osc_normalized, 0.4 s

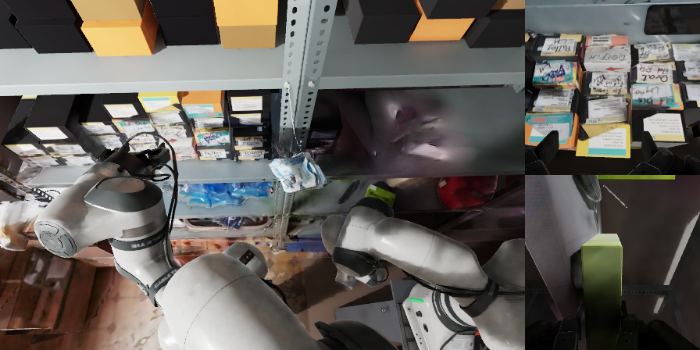R 378 -297 34, 85 -53 0, 0 0 100, 37. L 353 512 642, 83 -2 -56, 1 100 -2, 89. Camera -40 216 1252, 45 0 -89, 0 -100 0

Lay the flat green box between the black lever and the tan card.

[0.026, -0.071, -0.064, 0.000, 0.000, 0.000, 1.00, 0.000, 0.000, 0.000, 0.000, 0.000, 0.000, -1.00]
